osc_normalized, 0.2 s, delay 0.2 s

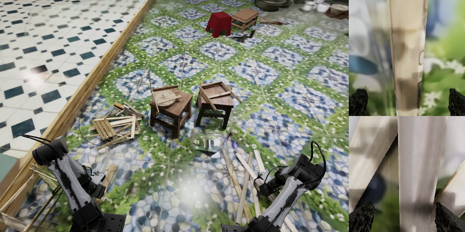R 287 -573 -262, 0 2 -100, 49 -87 -2, 59. L 170 459 -219, 0 1 -100, -13 -99 -1, 77. Camera -87 15 843, 65 2 -76, 8 -100 3

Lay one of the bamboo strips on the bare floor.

[0.005, -0.005, -0.017, 0.008, -0.002, -0.001, -0.24, 0.000, 0.000, 0.000, 0.000, 0.000, 0.000, -0.61]
